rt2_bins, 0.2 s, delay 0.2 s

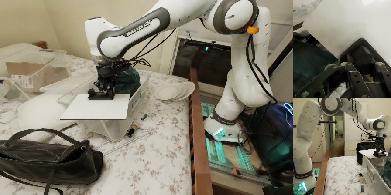R 649 113 279, -7 3 -100, 46 89 0, 26. Camera 341 569 692, 16 -75 -64, -96 -26 7

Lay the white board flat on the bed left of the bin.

0 111 131 136 128 128 125 255
